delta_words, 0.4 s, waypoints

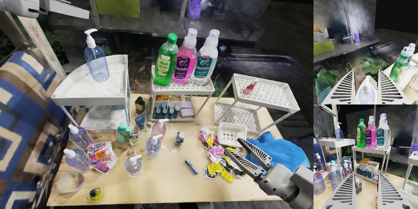R 338 485 170, -54 27 79, 83 0 56, 65. L -214 197 452, 48 47 74, 84 1 -55, 64. Camera 753, 8 82 57, 100 -10 0

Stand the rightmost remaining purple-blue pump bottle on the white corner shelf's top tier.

R left 85 down 36 away 6 tipaway 2 ccw 15 tipleft 2 open 1 L right 1 up 7 tipright 1 open 1
